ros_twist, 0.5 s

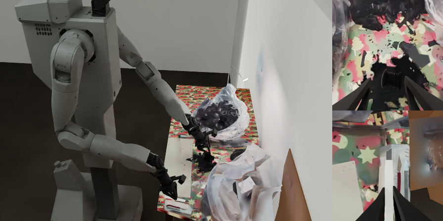R 471 -299 55, 50 -20 -84, -19 -98 11, 13. L 628 51 88, 57 -1 -82, -2 -100 -1, 53. Base. Camera 571 -1464 1382, -10 82 -56, 99 12 0

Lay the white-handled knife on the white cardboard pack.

right_twist: {linear: {x: 0.005, y: 0.011, z: -0.027}, angular: {x: 0.03, y: -0.02, z: -0.08}}
right_gripper: {position: 0.000}
left_twist: {linear: {x: 0.005, y: -0.003, z: 0.005}, angular: {x: -0.02, y: -0.02, z: 0.00}}
left_gripper: {position: 0.054}
cmd_vel: {linear: {x: 0.000, y: 0.000}, angular: {z: 0.000}}
